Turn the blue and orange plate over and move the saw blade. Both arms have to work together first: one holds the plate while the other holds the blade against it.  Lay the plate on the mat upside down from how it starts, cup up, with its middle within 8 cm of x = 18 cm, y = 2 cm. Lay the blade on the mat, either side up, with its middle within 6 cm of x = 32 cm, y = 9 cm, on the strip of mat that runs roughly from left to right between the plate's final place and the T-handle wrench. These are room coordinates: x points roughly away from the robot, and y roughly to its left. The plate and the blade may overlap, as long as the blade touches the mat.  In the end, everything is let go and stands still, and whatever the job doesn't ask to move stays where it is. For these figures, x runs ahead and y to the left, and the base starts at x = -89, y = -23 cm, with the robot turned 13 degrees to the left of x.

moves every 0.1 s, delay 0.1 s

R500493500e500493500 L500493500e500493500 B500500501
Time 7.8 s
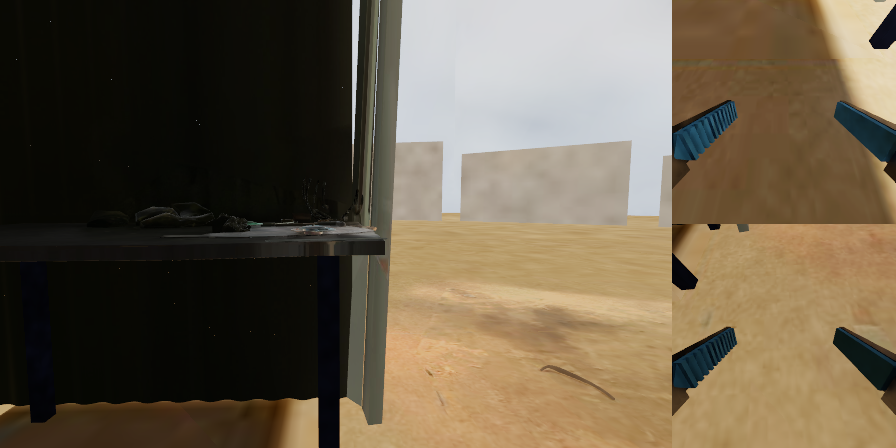C504 R603693383500569572600504497091e608649258 L394701369498566575600501502092e390652240 E500504

R501486501e501486500 L497485502e499486501
R501482500e501482500 L497481502e499482501
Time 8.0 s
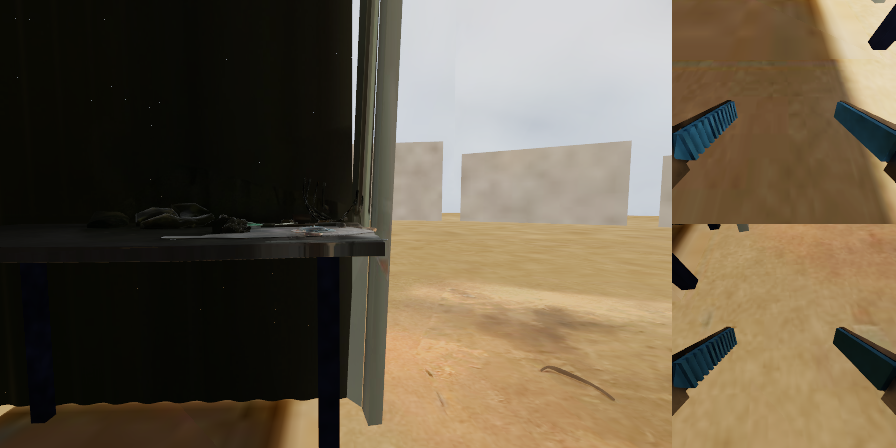C504 R603693382500569572600504497091e608650258 L394701369498566575600501502092e390653240 E500504

R500481500e500483500 L498482501e499482501
R500482500e500482500 L498481501e499482501
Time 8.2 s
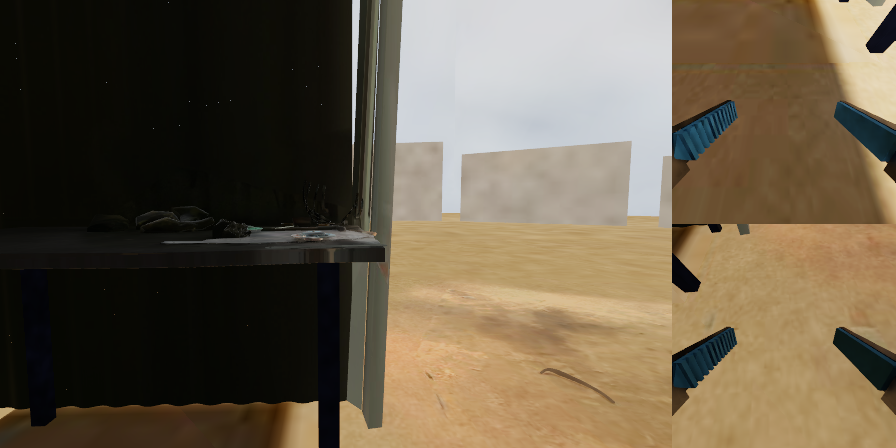C504 R603693382500569572600504497091e608650258 L394701369498566575600501502092e390653240 E500504

R500482501e501482500 L498481502e499482501
R500482500e501482500 L499482502e499482501
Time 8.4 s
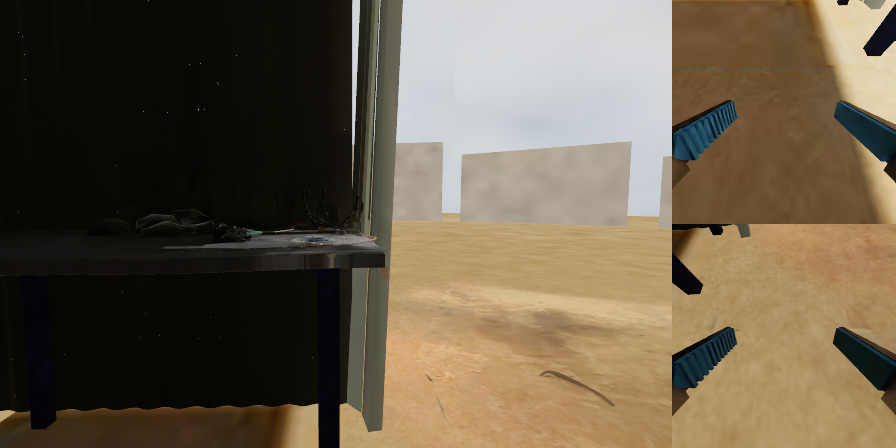C504 R603693382500569572600504497091e608650258 L394701369498566575600501502092e390653240 E500504

R500481500e500483500 L499482501e499482501
R500482501e500482500 L498481501e499482500
